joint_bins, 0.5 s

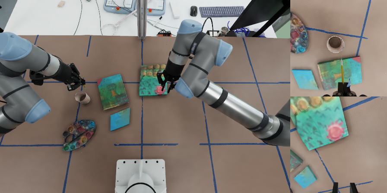R joints 46 -45 91 -111 144 67, 461 -127 196, -40 15 -91, -36 -93 0, 26. L joints -50 -108 -113 -101 -124 -159, 488 289 228, 13 -21 -97, 98 15 10, 5. Camera 194 -4 829, 34 -2 -94, -1 -100 2

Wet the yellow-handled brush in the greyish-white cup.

128 128 128 128 128 128 77 126 130 126 130 126 125 0
